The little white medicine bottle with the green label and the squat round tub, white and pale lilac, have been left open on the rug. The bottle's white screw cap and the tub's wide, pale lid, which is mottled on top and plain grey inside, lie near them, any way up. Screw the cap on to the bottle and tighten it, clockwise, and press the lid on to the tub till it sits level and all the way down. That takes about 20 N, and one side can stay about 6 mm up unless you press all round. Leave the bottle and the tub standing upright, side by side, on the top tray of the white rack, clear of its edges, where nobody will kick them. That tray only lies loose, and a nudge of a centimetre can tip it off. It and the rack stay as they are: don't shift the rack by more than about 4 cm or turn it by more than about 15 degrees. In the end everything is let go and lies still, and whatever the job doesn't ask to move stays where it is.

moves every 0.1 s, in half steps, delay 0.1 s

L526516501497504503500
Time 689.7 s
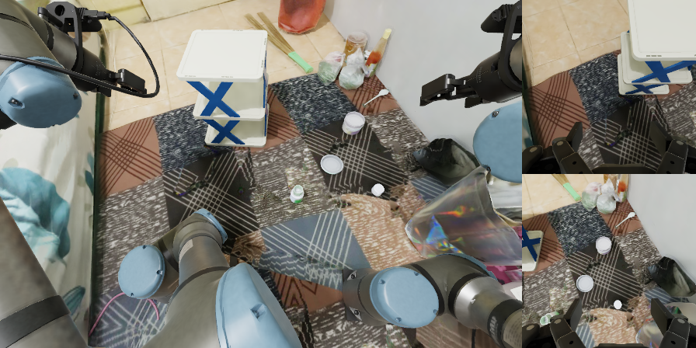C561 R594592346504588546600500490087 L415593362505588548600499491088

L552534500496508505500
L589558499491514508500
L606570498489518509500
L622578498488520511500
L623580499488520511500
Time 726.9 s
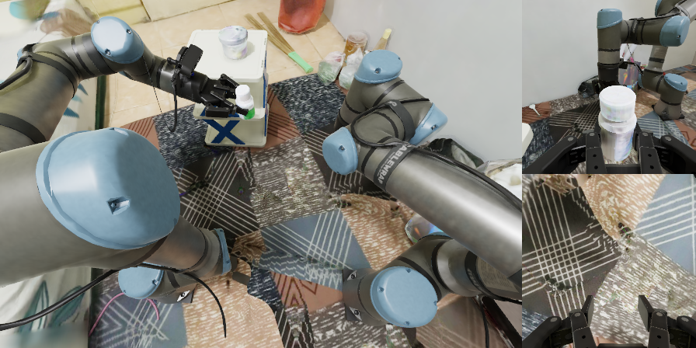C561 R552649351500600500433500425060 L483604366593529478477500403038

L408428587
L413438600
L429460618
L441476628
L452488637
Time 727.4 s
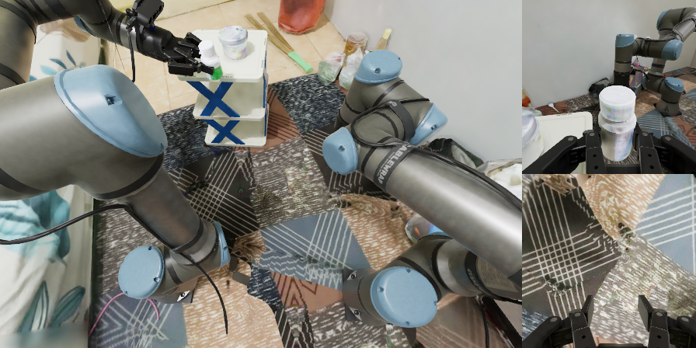C561 R552649351500600500433500425060 L464591390593529478477500403038

L455492640
L458496637
L460500631
L470512598
L479524571
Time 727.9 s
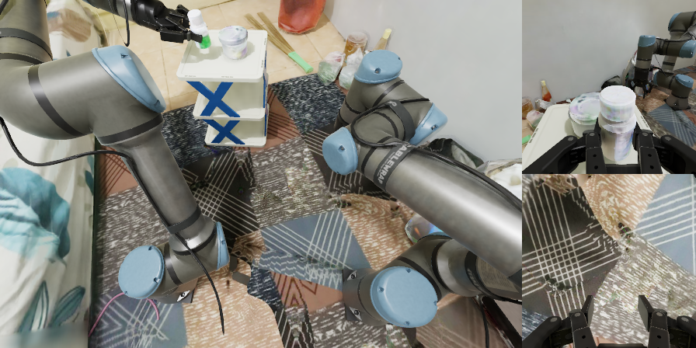C561 R552649351500600500433500425060 L454590421593529478477500403038

L491518532
L498508514
hold
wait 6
L503518500
L506536500
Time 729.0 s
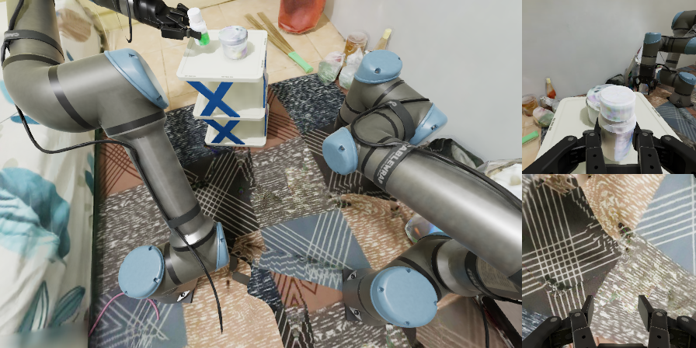C561 R552649351500600500433500425060 L453593425593529478477500403038

L506538500
L503524500
L500516500
L501514498
L500508500
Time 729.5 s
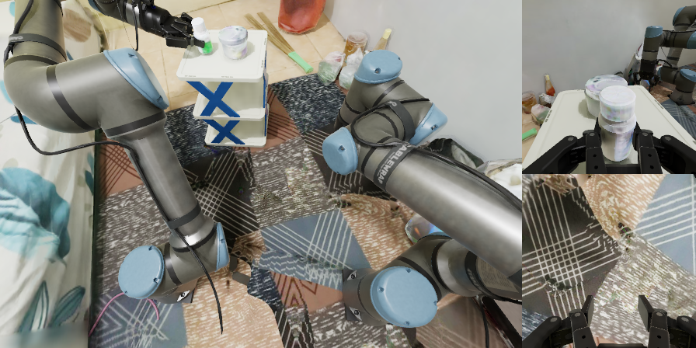C561 R552649351500600500433500425060 L454600425593529478477500403038

hold
hold
hold
hold
L500502500498500499523
L500502500498500499523
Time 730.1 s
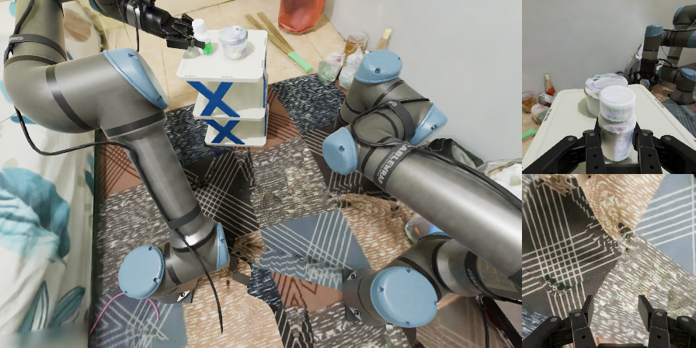C561 R552649351500600500433500425060 L454600425593529478477500403038

L500502500498500499523
L499502502500500500517
L476494506
L454486511
L437480512
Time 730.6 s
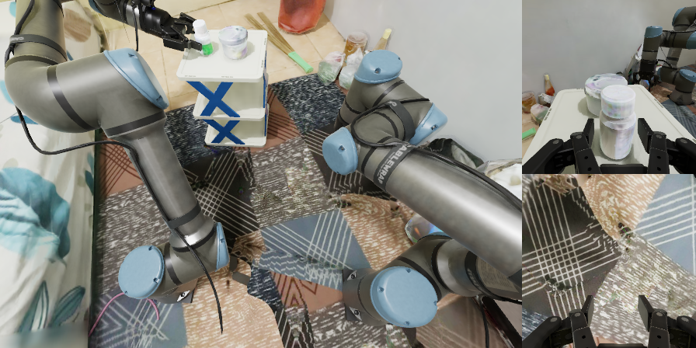C561 R552649351500600500433500425060 L450599425593529477476500403061

L438480508
L432468490
L428456473
L433452465
L443456465
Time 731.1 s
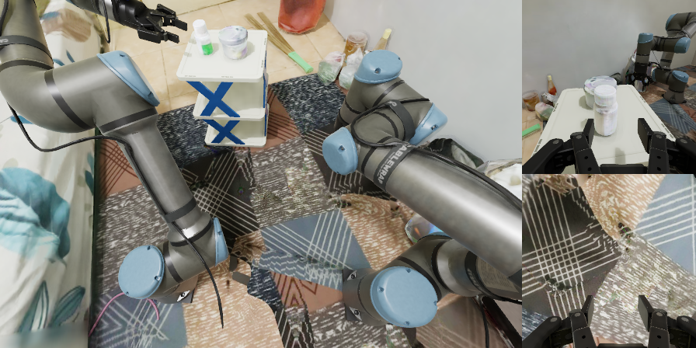C561 R552649351500600500433500425060 L435590422593529477476500403061

L468476479
L486488491
hold
hold
hold
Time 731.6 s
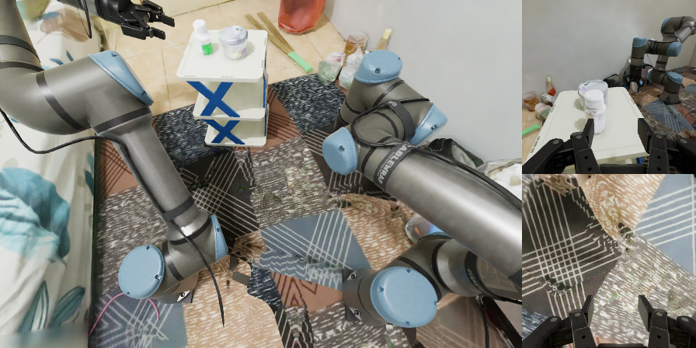C561 R552649351500600500433500425060 L431587420593529477476500403061

hold
hold
hold
hold
hold
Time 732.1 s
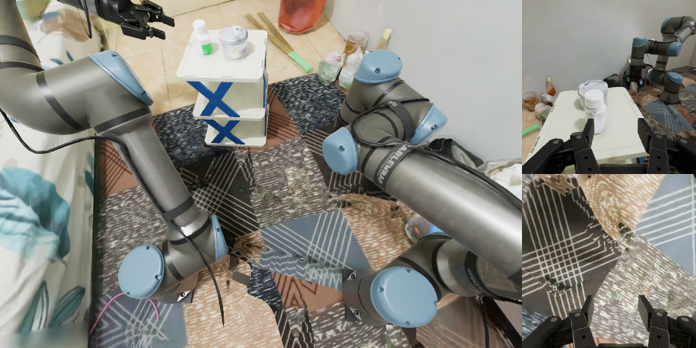C561 R552649351500600500433500425060 L431587420593529477476500403061

hold
hold
hold
hold
hold
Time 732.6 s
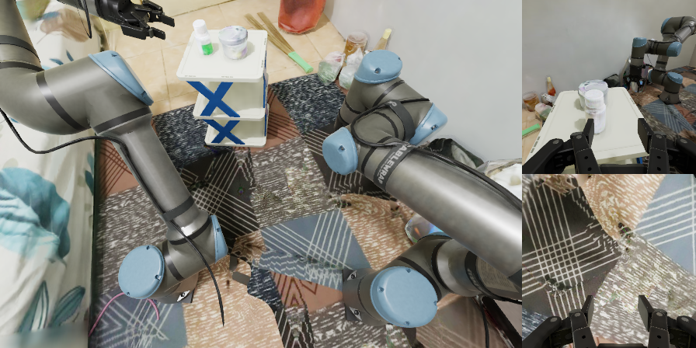C561 R552649351500600500433500425060 L431587420593529477476500403061

hold
hold
hold
hold
hold
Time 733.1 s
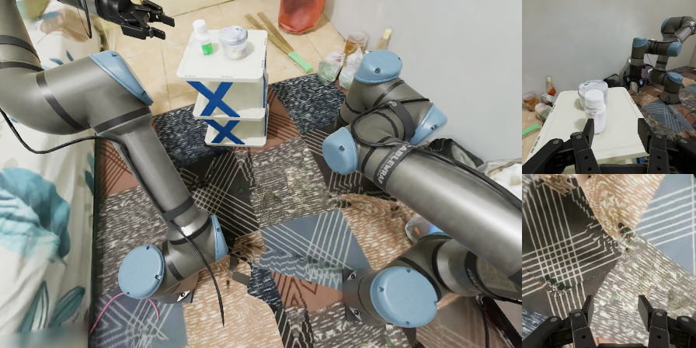C561 R552649351500600500433500425060 L431587420593529477476500403061

done
